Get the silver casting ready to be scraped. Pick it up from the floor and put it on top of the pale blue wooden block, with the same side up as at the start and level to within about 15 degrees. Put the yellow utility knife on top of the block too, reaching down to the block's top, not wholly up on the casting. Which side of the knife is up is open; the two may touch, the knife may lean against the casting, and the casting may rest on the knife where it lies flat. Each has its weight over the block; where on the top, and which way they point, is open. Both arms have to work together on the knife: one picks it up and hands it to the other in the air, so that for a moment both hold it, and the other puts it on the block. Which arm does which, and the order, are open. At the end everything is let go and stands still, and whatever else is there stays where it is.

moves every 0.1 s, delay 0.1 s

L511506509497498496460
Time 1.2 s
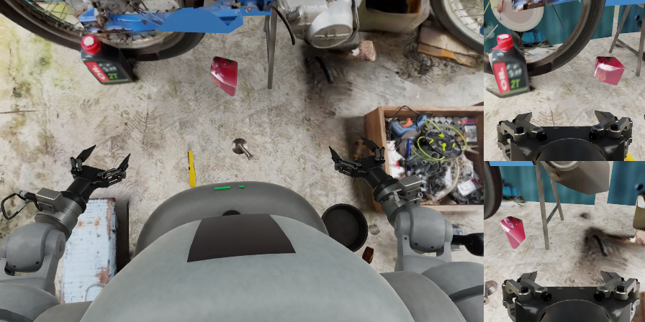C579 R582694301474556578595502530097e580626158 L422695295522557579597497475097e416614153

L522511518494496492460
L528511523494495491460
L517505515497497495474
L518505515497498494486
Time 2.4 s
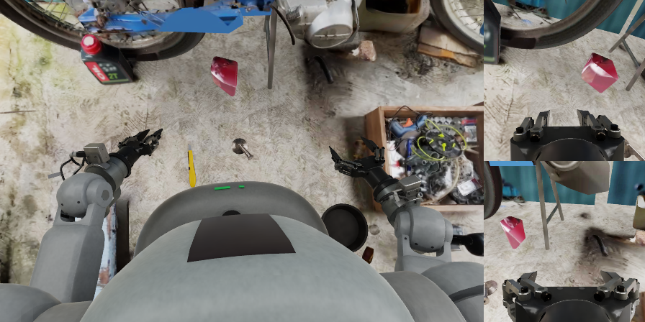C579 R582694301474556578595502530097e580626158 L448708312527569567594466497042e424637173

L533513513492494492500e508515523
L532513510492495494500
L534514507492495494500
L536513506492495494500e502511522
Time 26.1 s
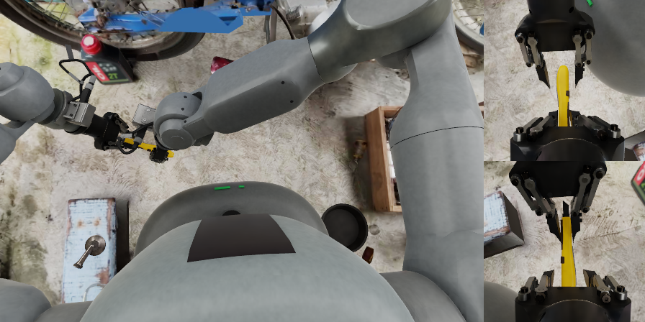C579 R451695293463593504525506597044e556577308 L440692296539592493476503403017e369597225

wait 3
R507487501
R515474501
R514474503
R519484504 L487504495499495498490
R526489506 L474508490498490496490
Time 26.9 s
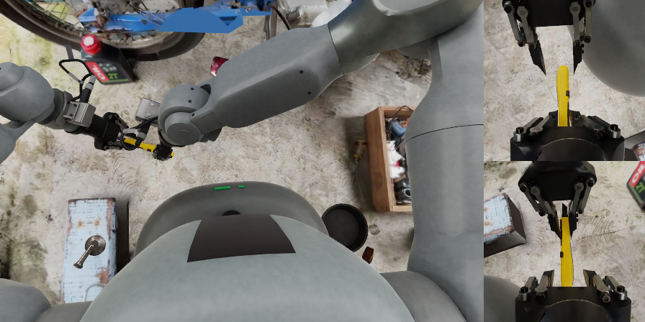C579 R456687293462593503524506597044e561571309 L440692296540591493477503403017e369596224

R529492509e522479498 L466511486497489497490
R530495510e521478498 L473512481497490496490
R532498511 L476515476497489496490
R534500511 L476517472497489497490
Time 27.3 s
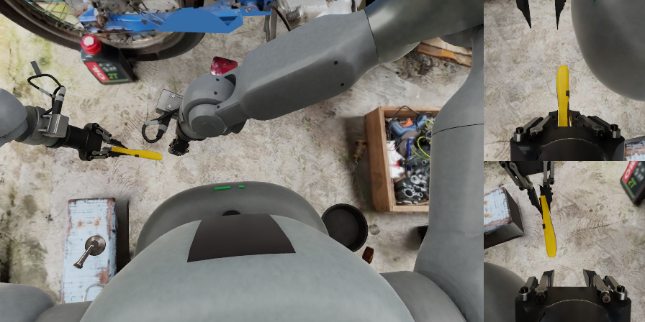C579 R467683296462593503524506597044e569564308 L430696290547588498493501400017e366585219

R521500508 L485511481498494499490
R508501504e498487499 L486510479498494498490
Re491486500 L485510476499490496490
R502501500 L476516466497489498490
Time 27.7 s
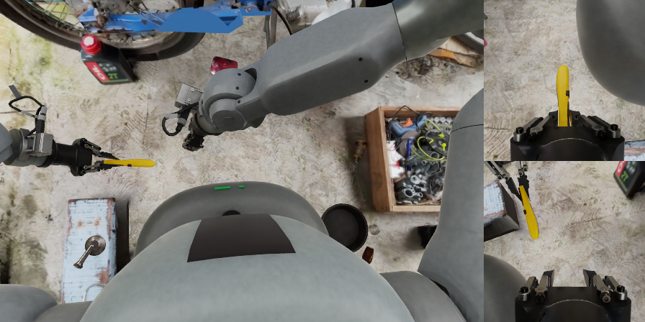C579 R473683298462593504525507597044e574560307 L424700283552586503505500400017e364575217

R502501499 L486509479498494499490
L486508479498494498490
L483508476500490497490
Re494493500 L475513465498488498490
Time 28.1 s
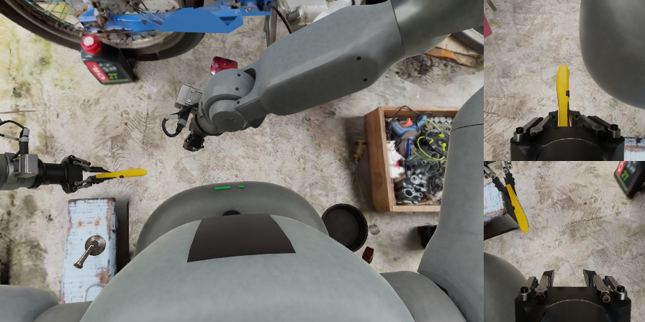C579 R473683298463593503525506597044e573558307 L418704275554583509518499402017e364566218

Re494492500 L486508477498494499490
L485507479499494499490
L482506477500490497490
L476511464498488498490
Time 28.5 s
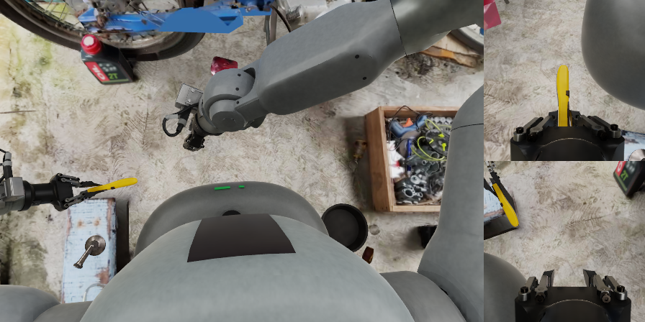C579 R474683298463593504525506597044e572557307 L411707266556581516530498405017e364561220

L485507478499493500490
L485507479499494500490
L481507478501490498490
L476511466500488499490
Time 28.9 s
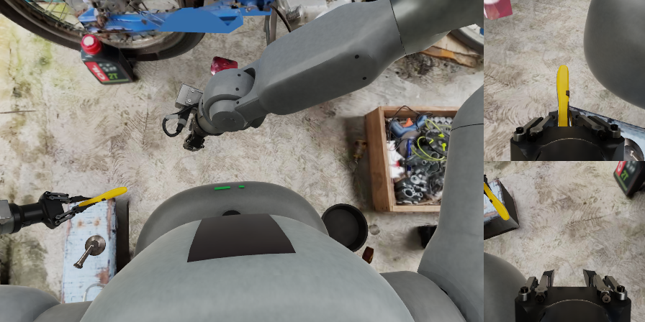C579 R474683298463593504525506597044e572557307 L406709259556580522540498408017e364560220

L485508477500493500490
L490510483500495499490
L490512488501493499490
L488515482500493500490
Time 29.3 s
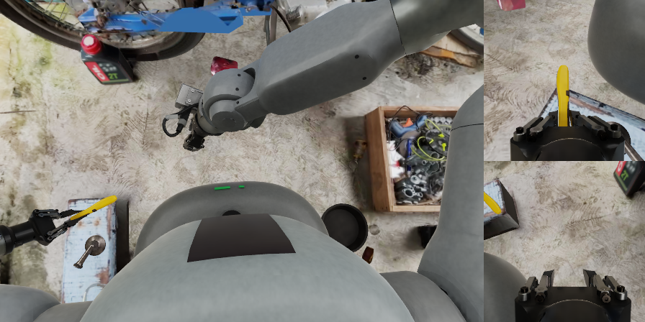C579 R474683298463593504525506597044e572557307 L398713250553579531552498415017e364563220

L490511487500495500490
L492508490500496500490
L496508495
L499509496
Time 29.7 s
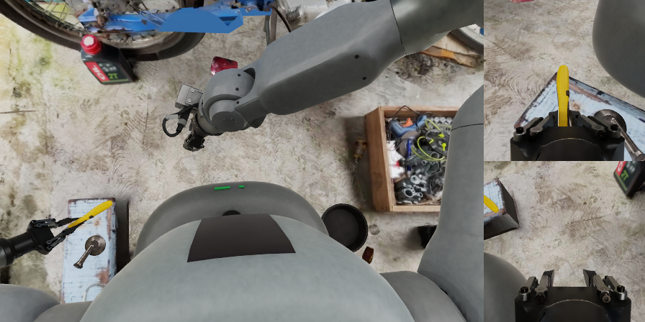C579 R474683298463593504525506597044e572557307 L395717245551578535558499418017e364568218

L500508498
L499507499
L499507500
L500507500
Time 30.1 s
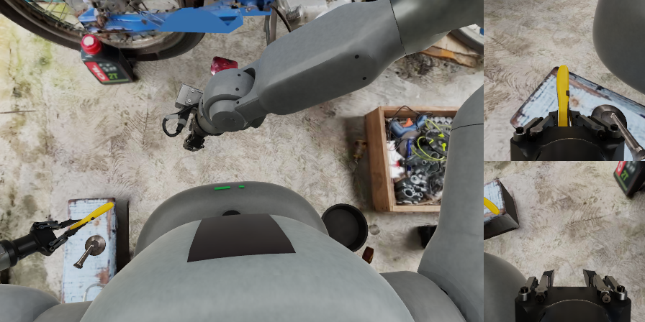C579 R474683298463593504525506597044e572557307 L395720244551578535558499419017e364570217

L500505501
hold
hold
hold
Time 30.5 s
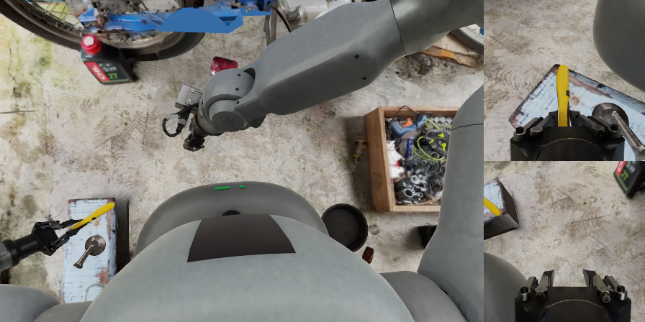C579 R474683298463593504525506597044e572557307 L395722244551578535558498419017e364572216

hold
L500500500500499500525
L500500500500499500525
L500500500500500500522
L501500499500500500507
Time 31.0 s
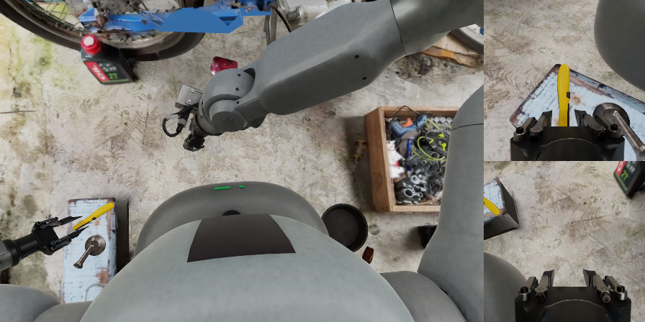C579 R474683298463593504525506597044e572557307 L395722245551578536559499419038e364572216

hold
hold
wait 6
L498480498496500505500
L497461498492500510500
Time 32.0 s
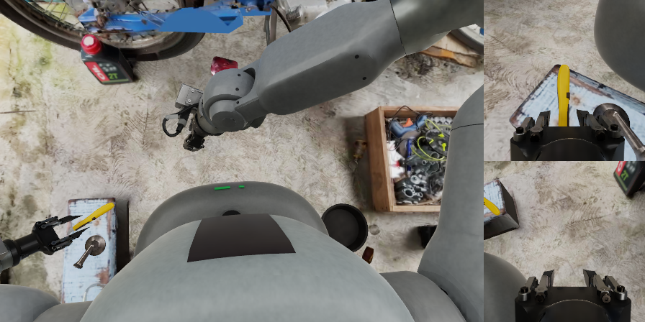C579 R474683298463593504525506597044e572557307 L394721244549580535559499419041e364569217

L499449499491501511500
L505450496491501510500
L506471495494500505500
L507491499
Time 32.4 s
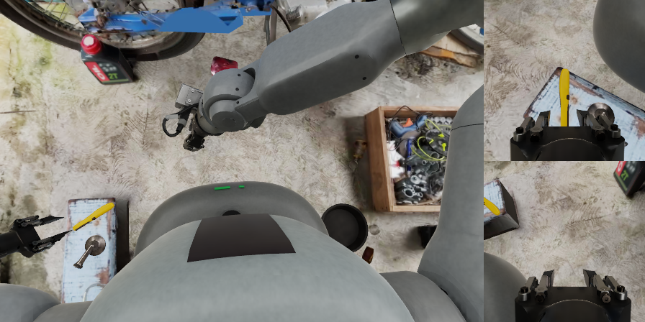C579 R474683298463593504525506597044e572557307 L391705243536590525558499419041e367546228

L503500499
hold
hold
hold
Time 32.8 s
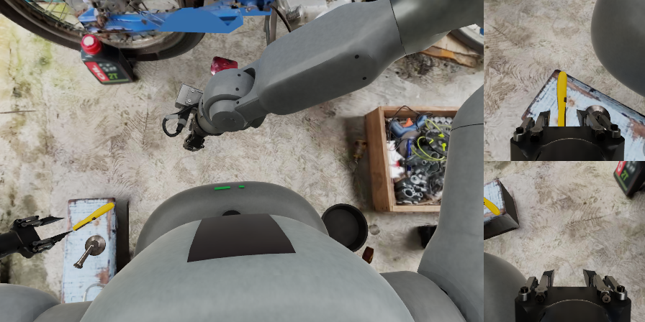C579 R474683298463593504525506597044e572557307 L393703243536590524559498419041e368543229

hold
hold
hold
hold
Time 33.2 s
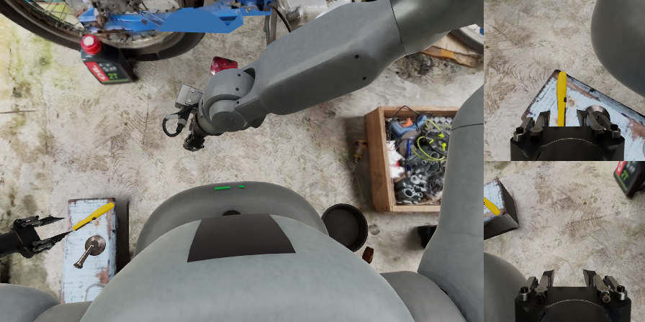C579 R474683298463593504525506597044e572557307 L393703243536590524559498419041e368543229

hold
hold
hold
hold
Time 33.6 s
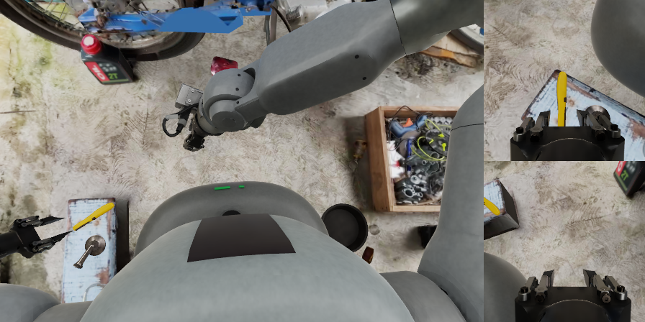C579 R474683298463593504525506597044e572557307 L393703243536590524559498419041e368543229

hold
hold
hold
hold
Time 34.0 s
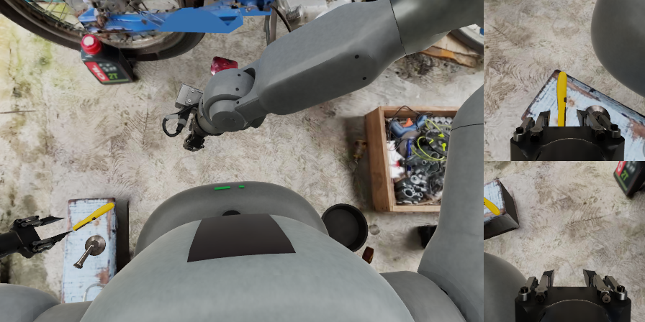C579 R474683298463593504525506597044e572557307 L393703243536590524559498419041e368543229

done
